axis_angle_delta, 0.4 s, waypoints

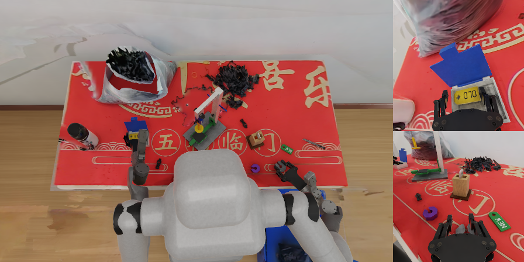R 194 -350 53, 79 57 -20, 59 -81 2, 36. L 380 327 40, 84 22 -50, -1 -91 -43, 67. Camera 0 44 1200, 32 -1 -95, -5 -100 0

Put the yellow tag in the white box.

right position: 3.4 8.7 4.1; rotation: 0.65 -0.63 0.43 4.8; gripper: 3.5
left position: -0.1 -0.3 2.9; rotation: -0.59 -0.36 -0.72 1.2; gripper: 6.6
